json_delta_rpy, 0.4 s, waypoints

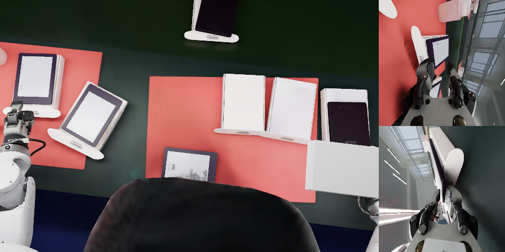R 340 -450 42, 88 40 -25, -26 -3 -97, 13. L 341 487 104, 82 32 -47, 49 2 87, 27. Camera 184 0 1004, 18 2 -98, 12 -99 0

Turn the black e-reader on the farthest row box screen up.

{"right": {"position": {"x": -0.1, "y": 0.1, "z": 10.4}, "rotation": {"roll": 0.1, "pitch": 0.1, "yaw": 0.0}, "grip": 0.00}, "left": {"position": {"x": 0.5, "y": -1.4, "z": 8.4}, "rotation": {"roll": -0.2, "pitch": 0.6, "yaw": -0.1}}}
